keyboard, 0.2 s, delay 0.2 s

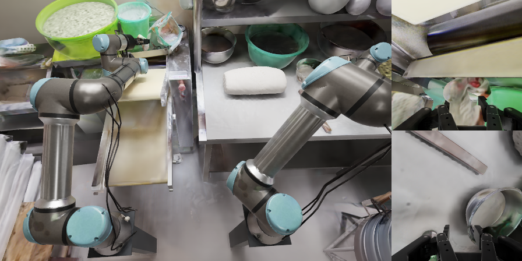R 729 821 825, 6 89 46, -66 -31 69, 46. L -297 768 1067, 45 50 74, -89 26 37, 49. Camera 943, -1 85 52, 100 1 0

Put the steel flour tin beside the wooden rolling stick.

R> a1 x7 L> x40
